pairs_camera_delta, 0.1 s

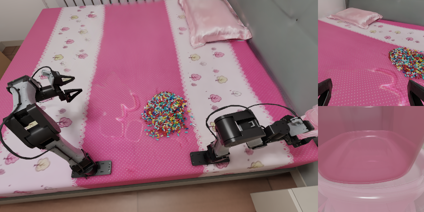R 644 99 681, 98 -20 3, 19 84 -51, 85. L -416 -108 765, 78 -38 50, 61 67 -43, 97. Camera 919, -2 -53 -85

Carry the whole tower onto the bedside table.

R: position x=+5 y=+42 z=-6 rotation rx=-0.3 ry=+1.2 rz=+6.0 grip=-5 | L: position x=+0 y=+0 z=+0 rotation rx=+0.1 ry=+0.0 rz=+0.0 grip=+1
